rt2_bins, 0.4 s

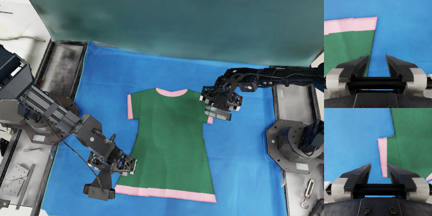R 122 -175 40, -9 -4 -100, 22 97 -6, 37. L -157 179 53, -9 2 -100, 7 100 1, 38. Camera -258 20 852, 40 3 -92, 11 -99 2

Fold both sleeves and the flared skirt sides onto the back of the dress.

0 124 126 126 130 122 139 120 116 128 126 125 121 115 114
